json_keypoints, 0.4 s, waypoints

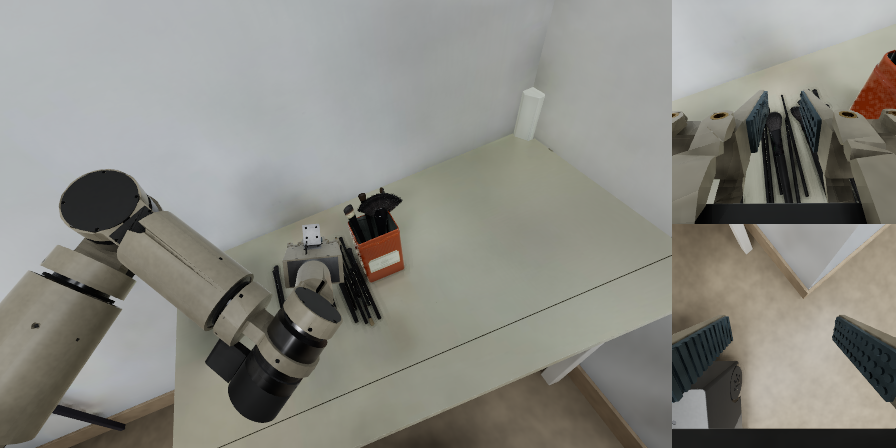R 410 -447 -235, 32 -3 -95, -2 -100 2, 76. L 621 295 130, 61 47 -63, 44 -87 -22, 27. Base. Head 25 53. Camera 341 19 607, 53 39 -75, 35 -91 -23
{"right": {"points": [372.1, -443.4, -120.9, 411.5, -398.9, -235.6, 409.3, -494.5, -233.5]}, "left": {"points": [547.6, 238.1, 206.4, 631.7, 273.9, 125.1, 610.6, 315.1, 135.3]}, "base": [0.0, 0.0, 0.000], "head": [0.436, 0.923]}

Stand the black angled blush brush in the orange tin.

{"right": {"points": [372.3, -443.2, -120.8, 411.7, -398.8, -235.6, 409.6, -494.3, -233.5]}, "left": {"points": [566.1, 286.6, 173.9, 612.0, 311.5, 63.2, 589.8, 353.1, 73.9]}}
